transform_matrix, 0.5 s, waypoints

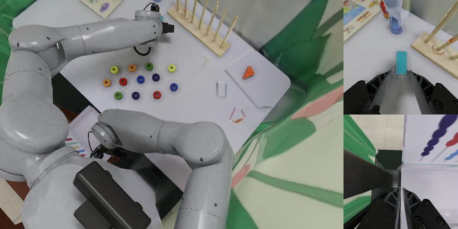R 17 165 -12, -34 -1 -94, -2 100 0, 3. L 481 381 28, 39 31 -87, 63 -78 0, 40. Camera 157 -17 958, 13 12 -98, 70 -71 0
right matrix: -0.941 -0.025 -0.338 0.017 -0.022 1.000 -0.012 0.165 0.338 -0.004 -0.941 -0.012; gripper: 0.003
left matrix: 0.674 0.628 0.390 0.481 0.547 -0.778 0.309 0.381 0.497 0.005 -0.867 0.028; gripper: 0.040

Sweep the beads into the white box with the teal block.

right matrix: -0.940 -0.024 -0.339 0.023 -0.021 1.000 -0.014 0.165 0.340 -0.006 -0.941 -0.043; gripper: 0.000
left matrix: 0.675 0.629 0.386 0.486 0.543 -0.778 0.316 0.385 0.499 -0.004 -0.866 0.015; gripper: 0.035
